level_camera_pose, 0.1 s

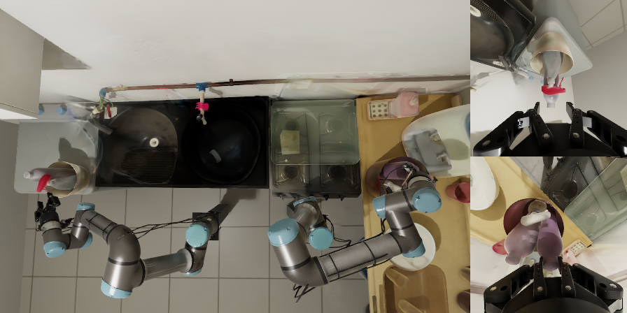R 655 1129 28, 38 86 35, -69 1 72, 35. L -1069 1198 -109, -59 41 70, -75 4 -66, 63. Camera 1531, -9 99 8, 100 9 0
R664782257538586535431501572035 L233800223441541570425504434063

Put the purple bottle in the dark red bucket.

R664784257538586535431501572000 L233800223441542570425504434064
